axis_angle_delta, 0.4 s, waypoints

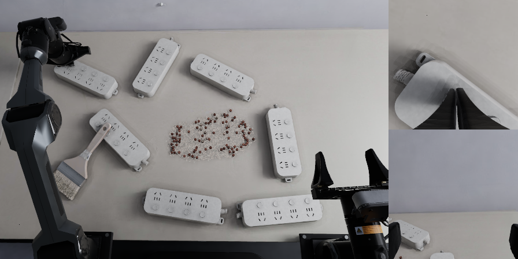R 188 -285 250, 100 8 -1, 8 -99 -9, 100. L 555 422 46, 30 6 -95, 20 -98 0, 0. Camera 3 2 875, 36 3 -93, 1 -100 -3

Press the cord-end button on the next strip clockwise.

right position: 0.0 0.0 0.0
left position: 2.4 -16.1 5.1; rotation: 0.04 -0.51 -0.86 18.3
